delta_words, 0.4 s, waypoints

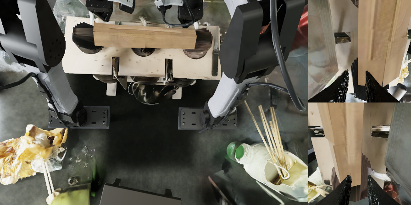R 117 584 315, 0 98 -19, 5 19 98, 24. L -138 586 334, -2 98 -18, -5 -19 -98, 24. Camera 1144, 3 100 9, 100 -3 0

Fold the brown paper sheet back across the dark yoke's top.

R right 1 down 24 near 4 tipnear 7 close 1 L left 1 down 21 near 3 tipnear 6 tipleft 1 close 1
